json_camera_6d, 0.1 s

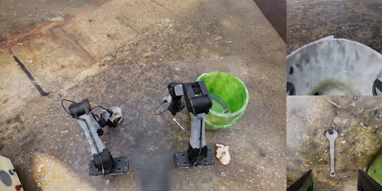R 222 114 1152, 13 59 80, 79 -55 27, 49. L -196 130 1191, 64 -46 61, 75 55 -38, 88. Camera 1161, -2 -51 -86
{"right": {"position": [0.222, 0.114, 1.152], "rotation": [-0.598, -0.598, 0.535, 0.791, -0.547, 0.274], "gripper": 0.049}, "left": {"position": [-0.196, 0.130, 1.191], "rotation": [0.161, -0.700, -0.695, 0.748, 0.546, -0.376], "gripper": 0.088}}

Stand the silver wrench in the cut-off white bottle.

{"right": {"position": [0.230, 0.135, 1.161], "rotation": [-0.602, -0.559, 0.570, 0.788, -0.533, 0.309], "gripper": 0.049}, "left": {"position": [-0.195, 0.134, 1.191], "rotation": [0.161, -0.705, -0.690, 0.745, 0.546, -0.384], "gripper": 0.081}}
